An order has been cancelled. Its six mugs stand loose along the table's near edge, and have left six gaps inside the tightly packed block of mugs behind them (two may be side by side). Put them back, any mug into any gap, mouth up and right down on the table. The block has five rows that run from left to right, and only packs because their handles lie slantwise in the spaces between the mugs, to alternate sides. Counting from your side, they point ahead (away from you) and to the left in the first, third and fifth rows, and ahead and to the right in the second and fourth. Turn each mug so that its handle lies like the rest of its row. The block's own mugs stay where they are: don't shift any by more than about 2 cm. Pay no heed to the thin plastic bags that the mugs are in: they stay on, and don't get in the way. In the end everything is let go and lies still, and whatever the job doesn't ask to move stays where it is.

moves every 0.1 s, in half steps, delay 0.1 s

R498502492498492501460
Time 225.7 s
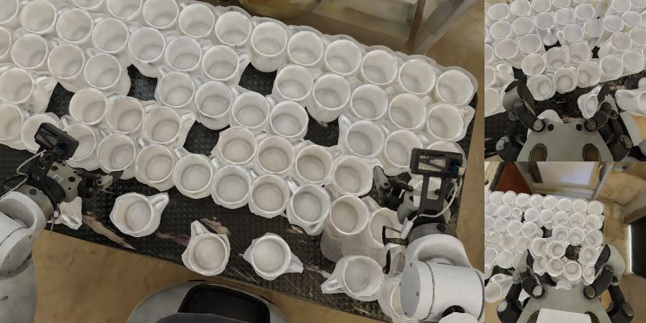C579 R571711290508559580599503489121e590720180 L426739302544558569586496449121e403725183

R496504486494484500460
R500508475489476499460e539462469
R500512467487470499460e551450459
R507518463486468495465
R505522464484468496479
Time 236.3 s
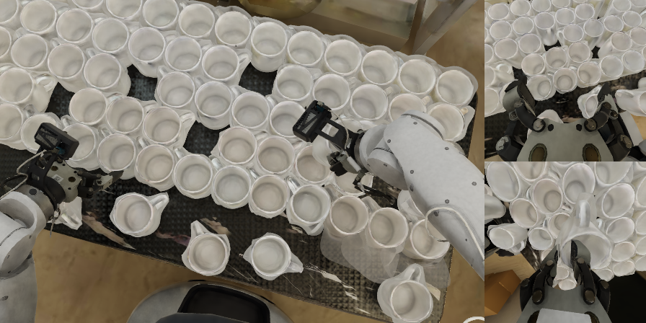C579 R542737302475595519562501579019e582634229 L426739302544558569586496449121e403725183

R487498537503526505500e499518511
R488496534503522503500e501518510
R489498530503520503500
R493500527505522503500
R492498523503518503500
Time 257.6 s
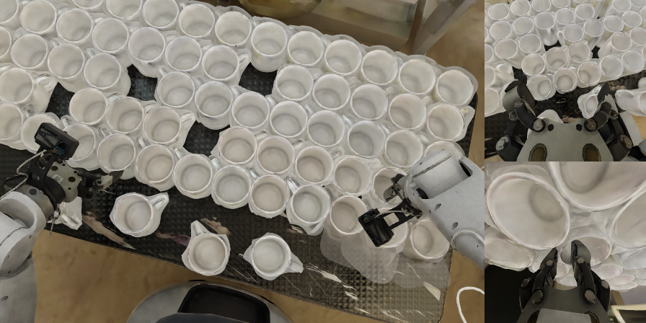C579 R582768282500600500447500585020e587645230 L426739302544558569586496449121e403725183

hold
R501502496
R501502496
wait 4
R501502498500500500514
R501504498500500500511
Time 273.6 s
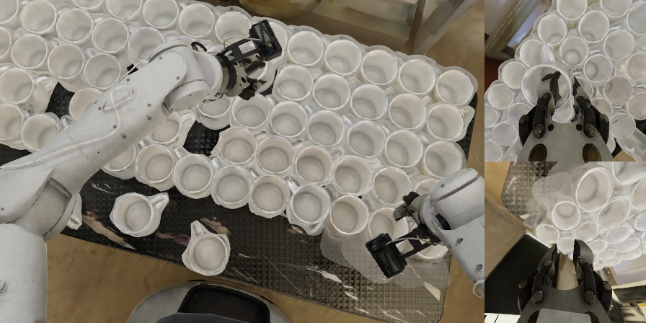C579 R578737268500600501448500585030e578615214 L507746343556577528544501410019e415694271

L517532510489500520500
L525538516484500527500
L524546514486500526500
L515550510489500521500
L503542505493498514500
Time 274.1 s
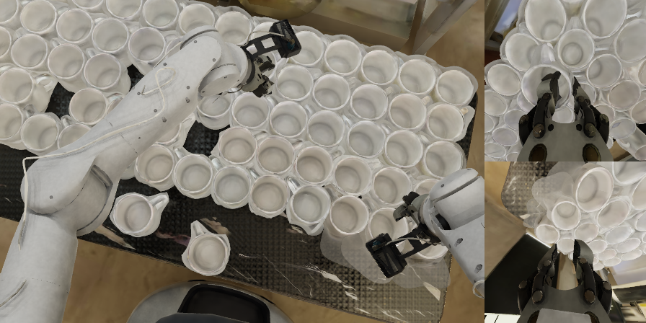C579 R578737268500600501448500585030e578615214 L511756345542589519543499410019e431690274

L499534504498498507500
L499532502
L496532499
L496528499
L496524499
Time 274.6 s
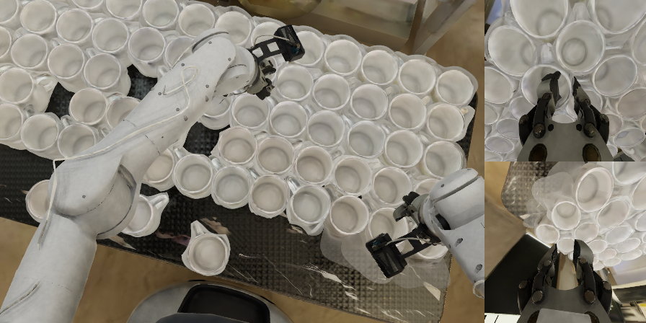C579 R578737268500600501448500585030e578615214 L512763346539590518544499410019e441689273

L498516499
L498514499
L498516499
L498518499
L497518497
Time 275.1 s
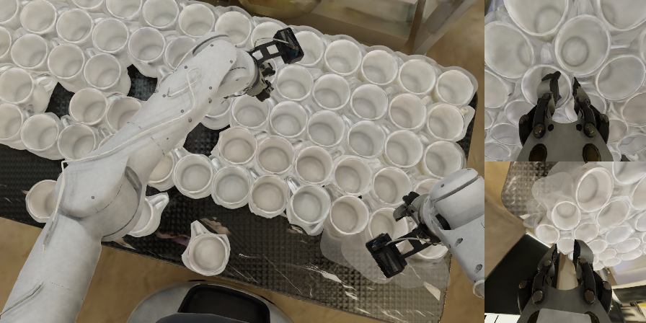C579 R578737268500600501448500585030e578615214 L512767346538591518544499410019e443689272

L497514497
L496510499
L496506499
L498504499
hold
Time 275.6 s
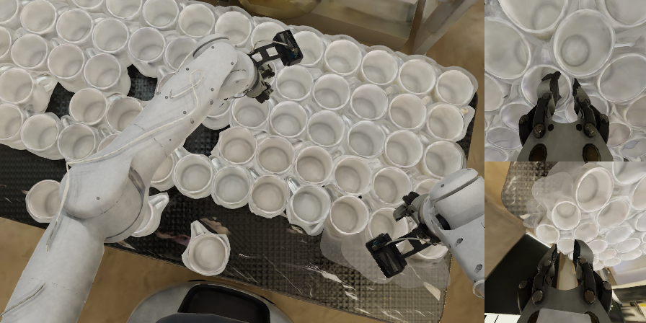C579 R578737268500600501448500585030e578615214 L512769346538591518544499410019e444690272

L496504499
L496504499
L496504501
L496504501
L496502501
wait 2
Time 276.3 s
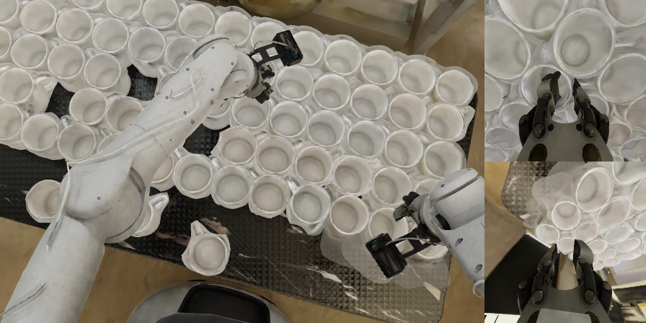C579 R578737268500600501448500585030e578615214 L512769346538591518544499410019e445690272

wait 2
L498502501501500502514
L498504501501500502511
L498504499500500500508
L497506497
L496506499
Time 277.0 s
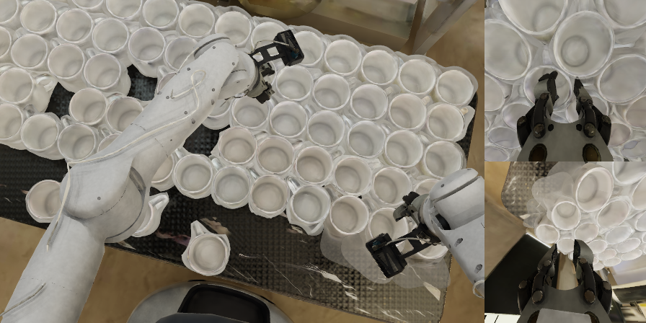C579 R578737268500600501448500585030e578615214 L512768346538591518544500410029e445689272

L498506499
L498506499
L499504496
L499504496
L497506497
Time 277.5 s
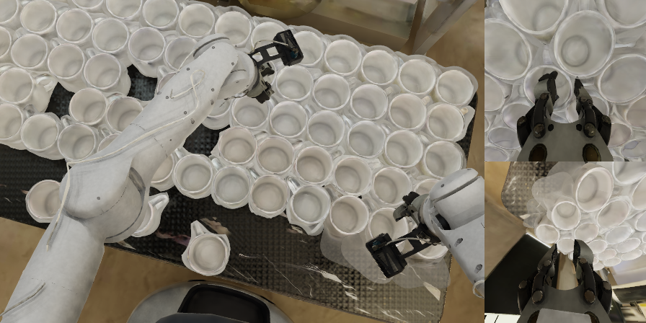C579 R578737268500600501448500585030e578615214 L512768346538590518544500410029e445690272

L495508497
L495506497
L496506499
L498506499
L498506499
L499504496
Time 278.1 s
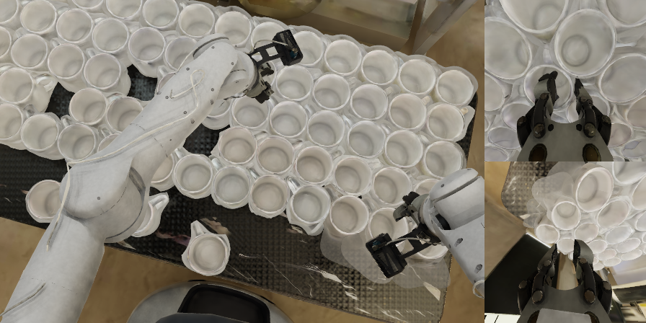C579 R578737268500600501448500585030e578615214 L512769346538591518544500410029e445690272

L497504497
L497506497
L495508497
L497508497
L497486497
L497466497
